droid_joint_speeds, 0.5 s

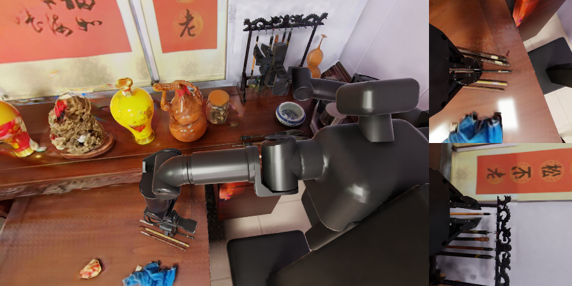R joints -74 -10 80 -87 -67 4 -68, 656 107 572, 100 9 0, 9 -100 0, 22. L joints 130 98 49 -76 -19 -10 -1, 51 582 16, 0 0 -100, -91 41 0, 8. Camera -285 424 1173, 58 -7 -81, -12 -99 0

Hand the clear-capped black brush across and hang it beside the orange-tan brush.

[0.00, 0.00, 0.00, 0.00, 0.00, 0.00, 0.00, 0.77, -0.12, -0.24, 0.07, -0.22, -0.15, -0.03, -0.15, 1.00]
